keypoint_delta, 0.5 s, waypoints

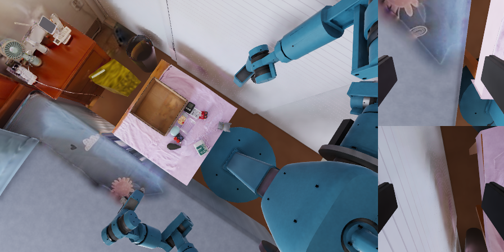R 273 803 274, 20 98 8, -70 20 -69, 72. L -258 863 -316, -2 100 1, 53 0 85, 72. Camera 1052, 0 100 5, 100 0 0

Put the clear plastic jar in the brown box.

R443544456420510536534496480 L499498501499501501499501501
